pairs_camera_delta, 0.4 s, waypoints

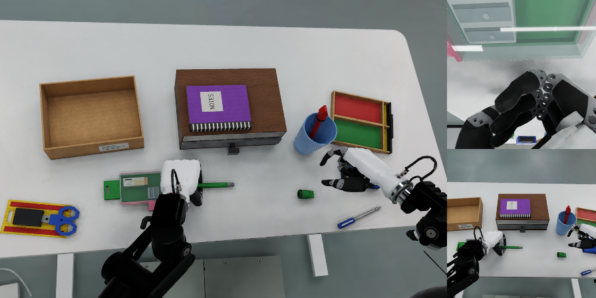R 223 55 898, -93 12 33, 1 -93 37, 34, tips -45 120 185, -47 175 203, -49 123 148, -68 130 138, -87 137 128. L -52 85 937, 46 27 84, -8 -94 34, 8, tips 36 118 188, 39 165 199, 43 125 148, 65 130 140, 85 134 133. Camera 911, 17 -35 -92

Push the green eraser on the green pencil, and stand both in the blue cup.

R: position x=-26 y=+44 z=+47 rotation rx=+1.3 ry=+8.4 rz=-4.9 grip=+6 thumb thumb_x=+0 thumb_y=+0 thumb_z=+0 index index_x=+0 index_y=-1 index_z=+0 | L: position x=+0 y=+0 z=+0 rotation rx=+0.1 ry=+0.0 rz=-0.1 grip=-8 thumb thumb_x=+0 thumb_y=+0 thumb_z=+0
